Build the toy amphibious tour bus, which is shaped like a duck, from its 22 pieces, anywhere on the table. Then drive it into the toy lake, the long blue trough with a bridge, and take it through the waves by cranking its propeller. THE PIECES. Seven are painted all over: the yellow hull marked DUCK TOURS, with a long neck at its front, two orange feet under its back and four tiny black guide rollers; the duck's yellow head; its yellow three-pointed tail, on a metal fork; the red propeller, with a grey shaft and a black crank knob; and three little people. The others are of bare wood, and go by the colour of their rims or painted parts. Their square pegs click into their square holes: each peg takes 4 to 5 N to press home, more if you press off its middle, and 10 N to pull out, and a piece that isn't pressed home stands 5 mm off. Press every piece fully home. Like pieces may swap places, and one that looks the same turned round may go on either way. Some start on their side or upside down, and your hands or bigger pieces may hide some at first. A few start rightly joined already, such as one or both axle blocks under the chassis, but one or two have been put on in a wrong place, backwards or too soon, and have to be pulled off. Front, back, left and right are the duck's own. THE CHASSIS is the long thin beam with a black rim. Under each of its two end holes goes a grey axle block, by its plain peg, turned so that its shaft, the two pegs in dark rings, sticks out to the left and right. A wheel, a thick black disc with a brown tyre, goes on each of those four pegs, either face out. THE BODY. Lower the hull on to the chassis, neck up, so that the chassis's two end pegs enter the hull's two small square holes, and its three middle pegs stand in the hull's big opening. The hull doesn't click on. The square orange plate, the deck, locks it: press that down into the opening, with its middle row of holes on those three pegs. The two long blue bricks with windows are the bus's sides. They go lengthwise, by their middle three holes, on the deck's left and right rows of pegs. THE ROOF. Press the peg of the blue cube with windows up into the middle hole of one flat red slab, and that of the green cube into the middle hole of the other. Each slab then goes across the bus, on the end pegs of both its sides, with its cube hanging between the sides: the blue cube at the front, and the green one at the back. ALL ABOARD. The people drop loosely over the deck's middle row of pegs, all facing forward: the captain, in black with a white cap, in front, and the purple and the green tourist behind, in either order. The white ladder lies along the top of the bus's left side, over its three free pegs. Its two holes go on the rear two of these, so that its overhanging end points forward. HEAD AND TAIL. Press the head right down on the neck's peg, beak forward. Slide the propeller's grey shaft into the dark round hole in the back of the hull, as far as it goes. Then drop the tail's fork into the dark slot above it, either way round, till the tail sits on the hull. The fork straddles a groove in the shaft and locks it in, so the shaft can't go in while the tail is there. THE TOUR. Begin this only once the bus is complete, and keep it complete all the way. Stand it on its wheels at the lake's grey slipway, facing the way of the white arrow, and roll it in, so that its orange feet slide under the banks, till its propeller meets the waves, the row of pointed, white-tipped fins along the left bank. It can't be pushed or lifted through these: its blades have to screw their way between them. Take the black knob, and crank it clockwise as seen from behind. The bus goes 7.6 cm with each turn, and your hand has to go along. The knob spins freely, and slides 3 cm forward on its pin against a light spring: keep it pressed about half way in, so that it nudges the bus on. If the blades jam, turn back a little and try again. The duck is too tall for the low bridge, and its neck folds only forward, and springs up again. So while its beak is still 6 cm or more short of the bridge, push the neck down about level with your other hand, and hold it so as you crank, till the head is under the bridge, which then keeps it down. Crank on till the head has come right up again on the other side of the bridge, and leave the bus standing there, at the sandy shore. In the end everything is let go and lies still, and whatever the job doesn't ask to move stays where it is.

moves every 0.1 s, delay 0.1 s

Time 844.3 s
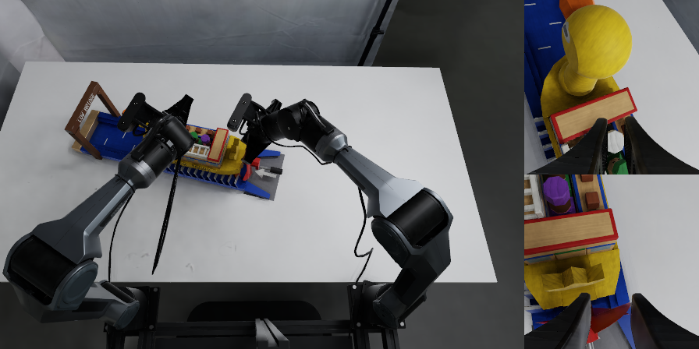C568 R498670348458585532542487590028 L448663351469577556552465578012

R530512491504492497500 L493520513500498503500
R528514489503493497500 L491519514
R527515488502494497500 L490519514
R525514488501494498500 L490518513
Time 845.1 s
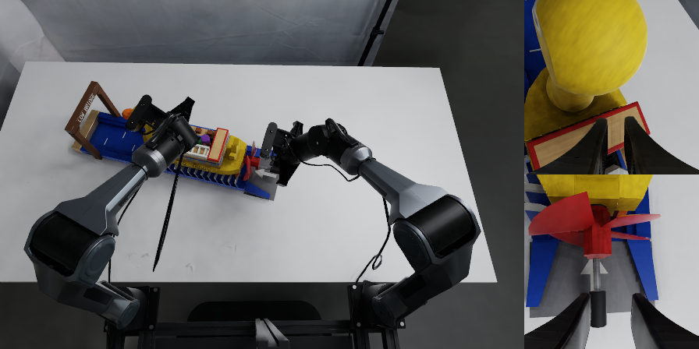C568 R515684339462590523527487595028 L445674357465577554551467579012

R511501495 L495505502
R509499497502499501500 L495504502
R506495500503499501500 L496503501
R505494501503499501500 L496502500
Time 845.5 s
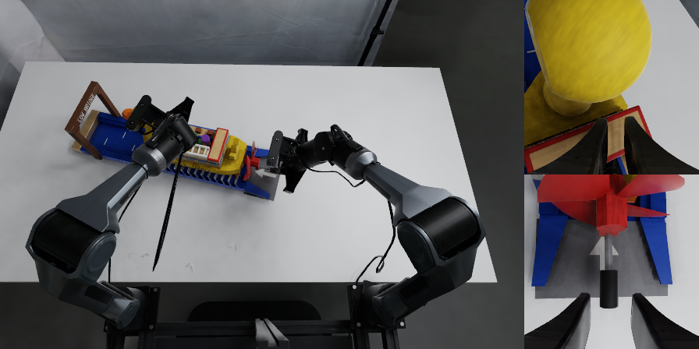C568 R518688336463591520525489596028 L444675358465577554551467579012

R504494500503500501500 L497501499
R504494500503500501500 L497501499
R505495499503500501500 L497500500
R505495500503500501500 L497500500
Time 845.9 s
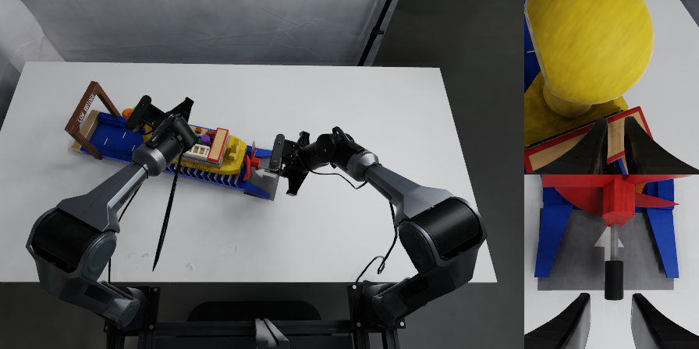C568 R520690335464591519523489597028 L444675358465577554551467579012

R504493501503500501500 L497500500
R502491503503500501500 L497500500
R500490504504500502500 L497500499
R500490504504501502500 L498500499
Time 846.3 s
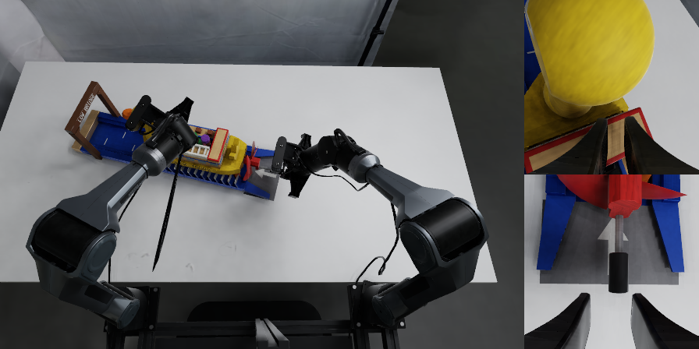C568 R521691334464591519523489597028 L444675359465577554551467579012

R500490504503501502500
R500490504503501502500
R500489504503501502500
R500489504503501501500
R500490504503501501500
R500490503503500501500
R500490504503500501500
R500490504503500501500
R500490504503501501500
R500490503503501501500
R500489504503500501500
R500490504503500501500
R500490503503500501500
R500490504503500501500
R500490504503501501500
R500490504503501501500
R500490504503500501500
R500490504503500501500
R500490503503500501500
R500489504503501501500
R500489504503501501500
R500490504503500501500
R500490503503500501500
R500490504503500501500
R500490504503500501500
R500490504503500501500
R500490504503500501500
R500490504503500501500
R500490504503500501500
R500491503503501501500
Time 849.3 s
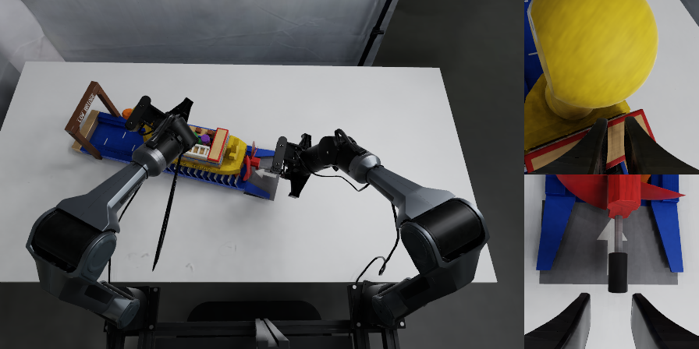C568 R521691334464591519523489597028 L443676358465576554551467579012

R500493503
R500496502
R500498502
R500498502
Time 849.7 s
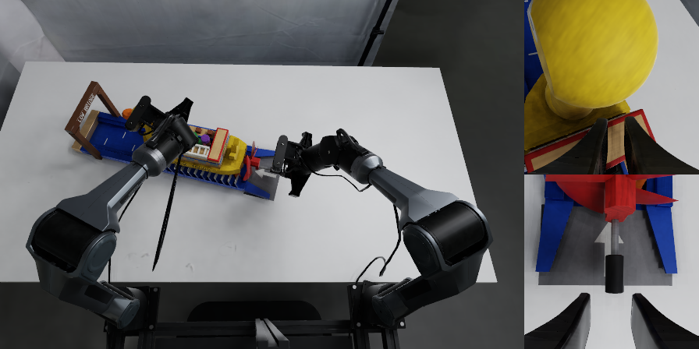C568 R521689335463591521523487596028 L443676358465576554551467579012

R500498502
R500498502
R500498502
R500498501
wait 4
R497505501
R494509502
R492517504
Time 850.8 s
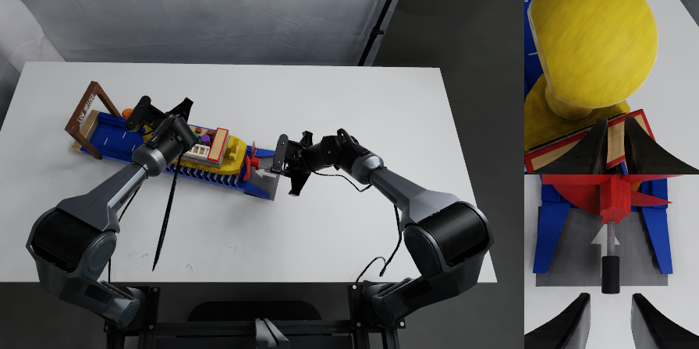C568 R521688336463590522524486596028 L443676358465576554551467579012

R490525504
R488526503
R488524503
R490520502
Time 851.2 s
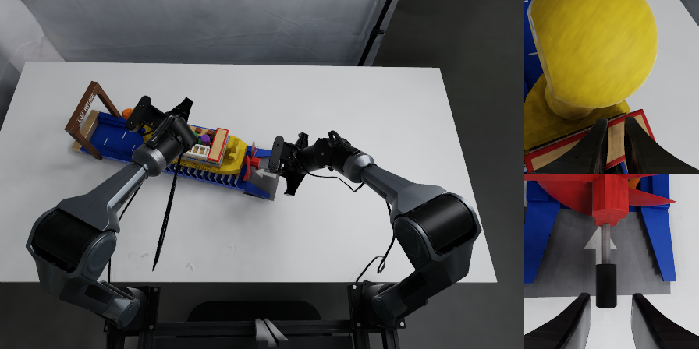C568 R519694337464590523525486596028 L443676358465576554551467579012

R491516502
R493512501
R494510500
R495508499
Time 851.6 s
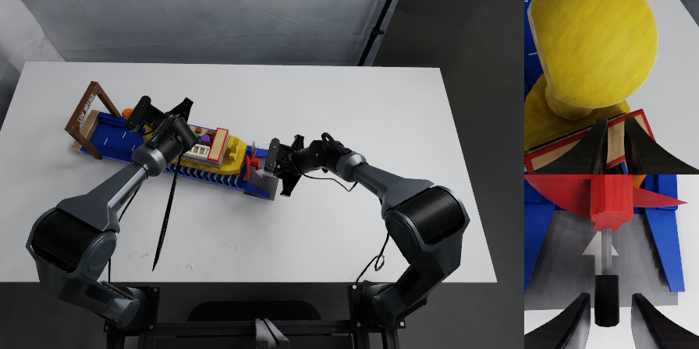C568 R517698338464590523525486596028 L443676358465576554551467579012

R496506498
R497505498
R497505498
R497505498
R497505498
R497505498499498500472
